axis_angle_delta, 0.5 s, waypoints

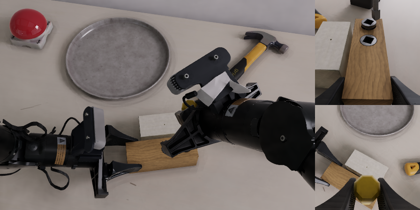R 343 -56 191, 43 48 -77, 73 -68 -1, 24. L 312 41 43, 30 -83 -48, -94 -35 1, 48. Camera 92 -52 632, 50 9 -86, 19 -98 0

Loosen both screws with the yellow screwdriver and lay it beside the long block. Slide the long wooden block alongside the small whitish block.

right position: 0.7 -0.5 1.4; rotation: 0.03 -0.09 -1.00 29.5; gripper: 0.0
left rotation: 0.82 -0.57 0.09 0.1; gripper: 0.5
